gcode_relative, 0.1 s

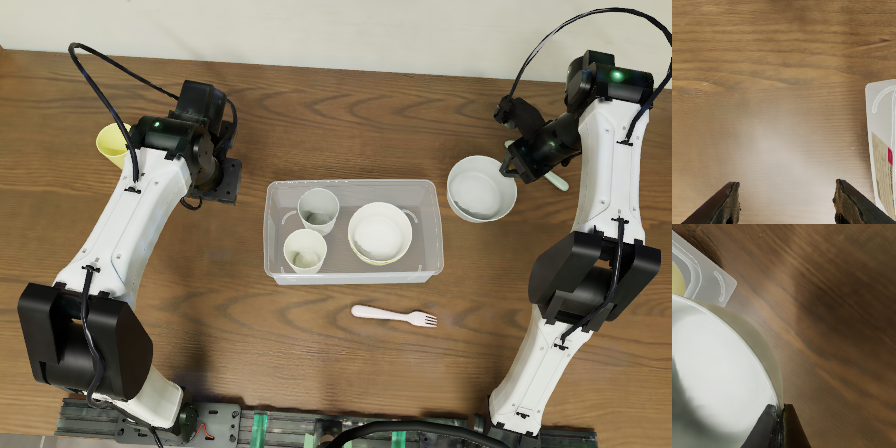R 438 -276 173, 5 31 -95, 64 -74 -21, 3. L 372 217 164, 25 4 -97, -6 -100 -6, 46. Camera 23 6 907, 37 1 -93, 6 -100 2

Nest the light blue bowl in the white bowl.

T1 G91 G1 X-8.3 Y25.8 Z5.6 A0.4 B0.1 C1.0 S0.0
T2 G91 G1 X11.0 Y26.0 Z1.2 A-0.2 B-0.4 C-1.2 S45.7
